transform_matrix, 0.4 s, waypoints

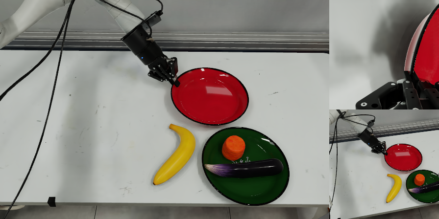R 636 65 52, 7 -69 -72, 8 -72 69, 6. Camera 102 -203 657, 54 31 -78, 50 -86 0
matrix: 0.994 0.081 0.067 0.636 0.105 -0.715 -0.691 0.065 -0.008 0.694 -0.720 0.052; gripper: 0.006

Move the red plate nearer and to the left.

matrix: 0.995 0.076 0.072 0.639 0.104 -0.710 -0.696 0.062 -0.002 0.700 -0.714 0.097; gripper: 0.000
